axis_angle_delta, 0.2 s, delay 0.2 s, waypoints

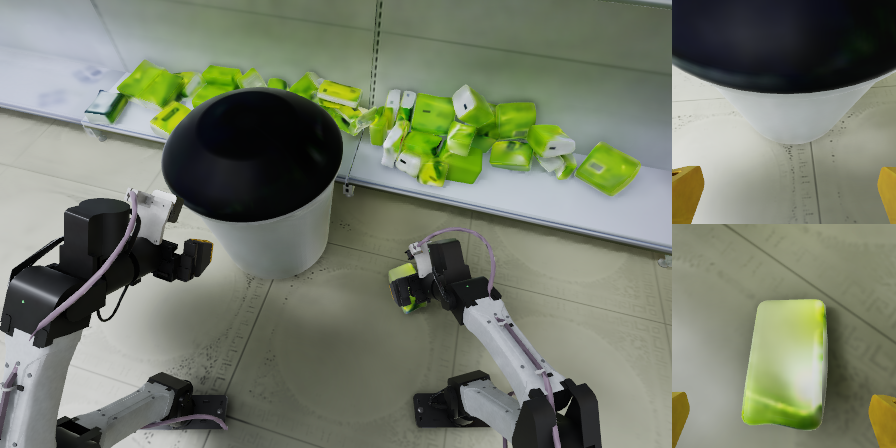R 264 -231 122, 52 21 -82, 35 -94 -2, 94. L 215 231 397, 74 -26 -62, -34 -94 -1, 88. Camera -160 -41 981, 57 0 -82, -1 -100 -1

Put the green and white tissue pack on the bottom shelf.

right position: 0.0 -0.2 -0.4; rotation: -0.54 -0.30 -0.79 1.4
left position: 0.1 -0.2 -0.3; rotation: -0.72 0.69 0.01 0.5; gripper: 8.8
